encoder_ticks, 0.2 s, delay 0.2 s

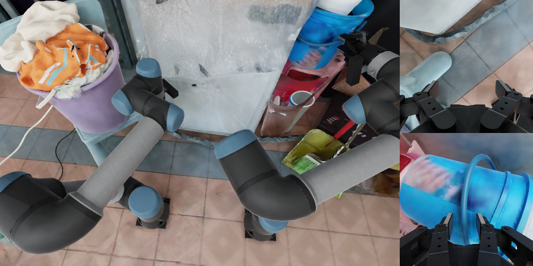R joints -240 -108 102 -121 -19 -161, 510 -403 615, 92 29 -27, 14 39 91, 34. L joints -205 -116 116 -90 -89 17, 335 245 306, -1 1 -100, -66 -75 0, 85. Camera -183 33 1089, 51 3 -86, 10 -99 2
-687,817,3207,675,1826,221,34,-281,733,3369,1027,1030,2237,85

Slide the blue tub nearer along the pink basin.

-659,839,3213,590,1807,286,34,-281,733,3369,1027,1030,2237,85
